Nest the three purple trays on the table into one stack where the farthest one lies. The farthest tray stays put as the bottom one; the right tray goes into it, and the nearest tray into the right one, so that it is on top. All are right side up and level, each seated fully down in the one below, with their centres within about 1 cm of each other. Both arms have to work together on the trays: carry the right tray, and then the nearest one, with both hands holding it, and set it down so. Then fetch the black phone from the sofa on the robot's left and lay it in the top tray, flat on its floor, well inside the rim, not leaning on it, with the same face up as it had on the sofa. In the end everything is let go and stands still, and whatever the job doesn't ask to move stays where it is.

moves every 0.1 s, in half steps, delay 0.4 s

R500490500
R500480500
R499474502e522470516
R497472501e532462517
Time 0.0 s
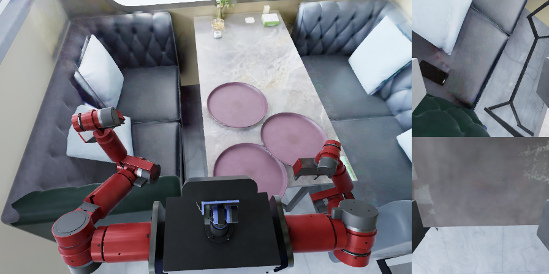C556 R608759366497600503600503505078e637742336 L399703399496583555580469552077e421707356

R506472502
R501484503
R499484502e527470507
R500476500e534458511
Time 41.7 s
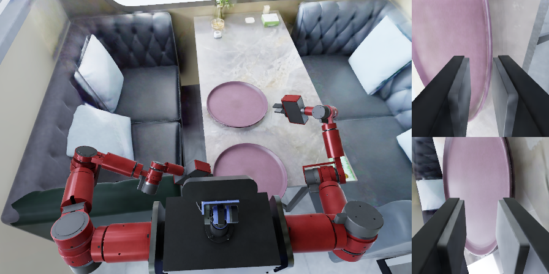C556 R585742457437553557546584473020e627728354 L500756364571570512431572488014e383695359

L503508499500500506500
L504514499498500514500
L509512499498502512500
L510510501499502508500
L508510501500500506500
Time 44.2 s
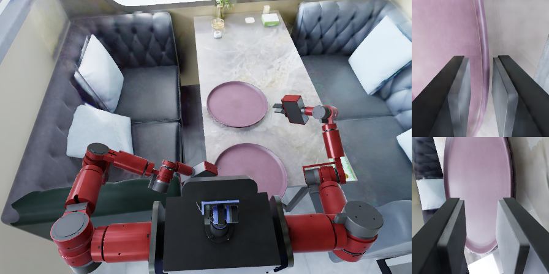C556 R585742457437553557546584473020e627728353 L504763365562578511423563488014e394694361

hold
hold
hold
L502504501
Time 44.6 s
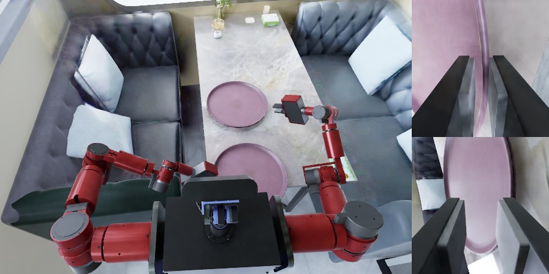C556 R585742457437553557546584473020e627728353 L504763365562578511423563488008e394694361

L502504501
L503504499
L503502499500500500492
L502500501500500500492
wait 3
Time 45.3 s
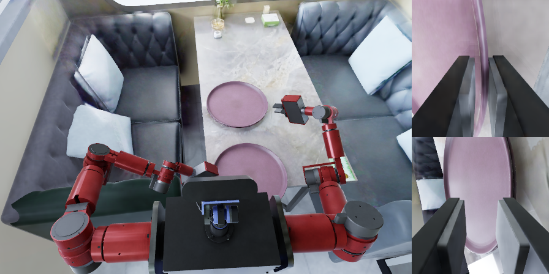C556 R585742457437553557546584473020e627728353 L505764365562578511424563487006e394694361

hold
hold
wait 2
R506500489 L506500502
R509500478 L512500502499496502496
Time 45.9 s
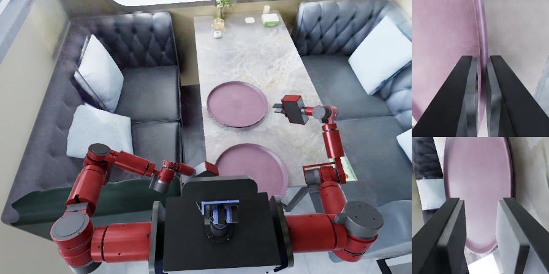C556 R585742457437553557546584473020e627729353 L505764365562577511424563487004e395694361

R511502480 L510500501
R511504480498500499500 L513496500498496499496
R510502476496502499500 L514494502500494500496
R512500477 L514494502500494500496
R512502477 L515494501498494499496
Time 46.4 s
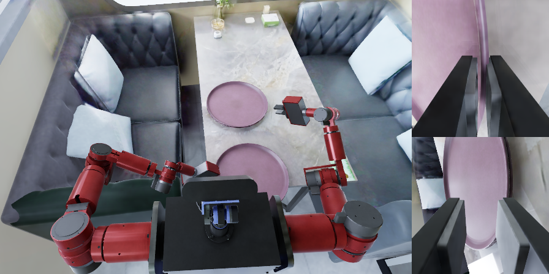C556 R586742454437553557546584473020e629730351 L506764365562578511423563486005e397694361

R512502477499500497500 L515494501498494499496
R512502475 L516494501498494499496
R512500475 L516494503498494499496
R512502477498502499500 L514494502499494497496
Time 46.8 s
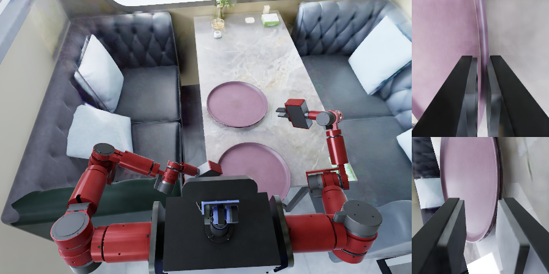C556 R589742449438554556546584471020e631733349 L509763366561578514423562484004e399695361

R512502475 L516494503499494497496
R510502476 L515494501498494499496
R510502476498500499500 L515492501498494499496
R512500477 L516494503499494497496
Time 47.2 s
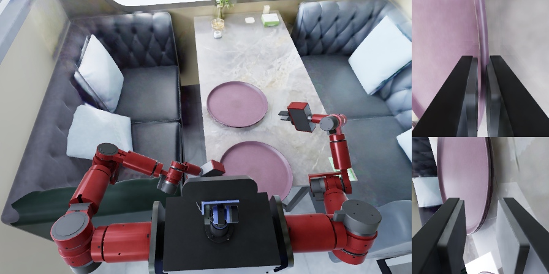C556 R591742443438555556547583470020e634736345 L512762367560578516424562481004e403695362

R512500477499502497500 L516494503499492497496
R512502475 L516494501498492499496
R510502476498500499500 L516494501498494499496
R512502477 L516494501499494497497
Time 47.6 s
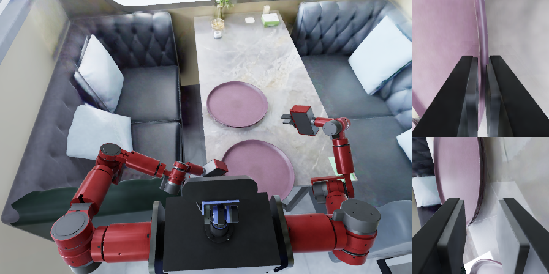C556 R593742438439556556548582469020e637738342 L515761367560578518425563479004e406695361

R512500475498500499500 L516496503501494498497
R512500475 L516496501501494498497
R512500475499502497500 L516496501499494497497
R510502476 L515496501499494497497
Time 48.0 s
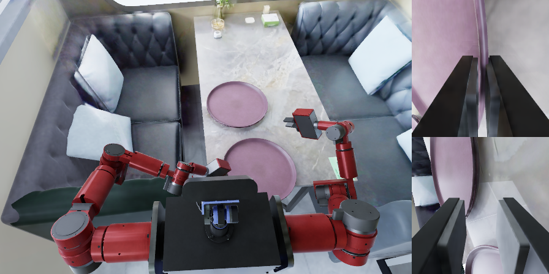C556 R596742433440557555548582468020e639740338 L518760368560578520426563476004e409696361

R510502476 L514498502499492497497
R512502475498500499500 L516500503499494497497e515496499
R512500475 L516500501499494496497e515494499
R512500475498500499500 L516498503501494496497
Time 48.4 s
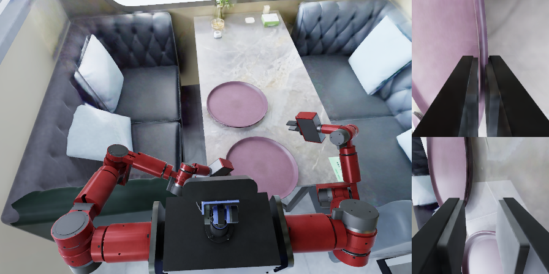C556 R598742427441559555549581467020e642741335 L521759369560577523428564474004e412697361

R512502477 L514498502499494497497
R511500478498502499500 L515500501499494497497
R511500474 L516500501499492497497
R511500474499500497500 L516500501499494497497
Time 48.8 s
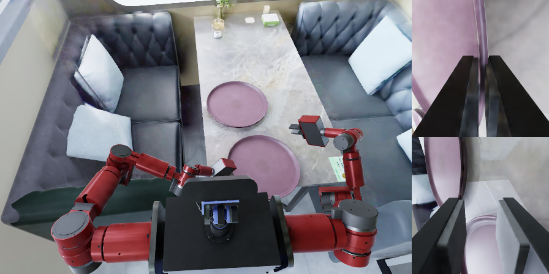C556 R600742422441560555549580466020e644742331 L524759369560575526430566471003e415697360

R512502475 L516498501499494497497
R512500477498502499500 L516498503499494497497
R512502477 L516500501499494497497
R512502477 L516500501499492497497
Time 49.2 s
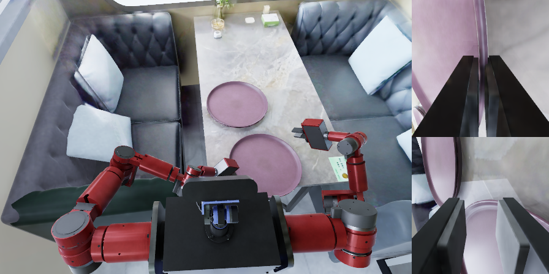C556 R603742417442561554550579464020e646743328 L527759370560575529432567469003e418698360

R512502475498500499500 L516498501499494497497e518492495
R511500474 L516500501499494497497e518490497
R510500476498500499500 L515498505501494498497
R512502477498502499500 L516498503501494498497
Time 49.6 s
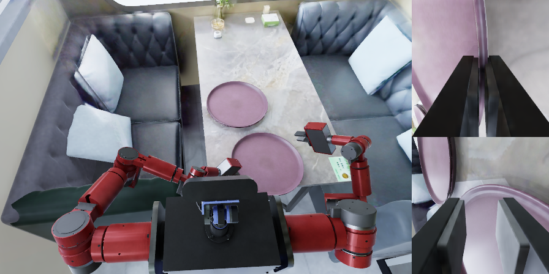C556 R605742411443562554550579463020e649744324 L530759371560574531434567467003e421699359

R512500477499502497500 L516500501499494497498
R511500474 L516500501499494497498
R512500475 L516500501499494497498
R512502477498500499500 L516500501499494497498
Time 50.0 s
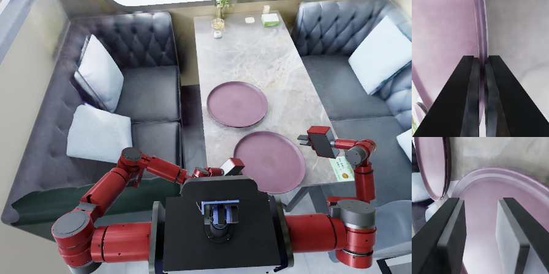C556 R607742406443563553550578462020e651744321 L534759372559573534436568465003e425698358

R510502476 L518500504499492497498
R511502474498502499500 L518498502499492496498
R512504475 L516498501499494496498e519490494
R512504475498500499500 L516500501501494498498e519488494
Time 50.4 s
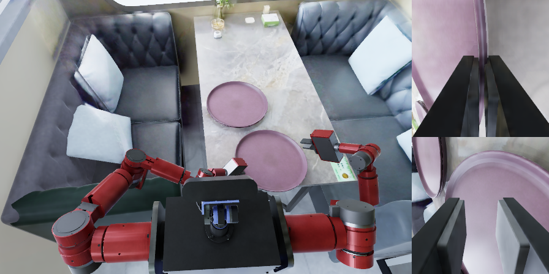C556 R610742401444564553551577461020e653745316 L537759373559572536438569463003e429699357

R512504477 L515498505
R511506478499500497500 L516500501499494497498
R510508476 L516500501499494497498
R511508474498502499500 L518500502499494497498
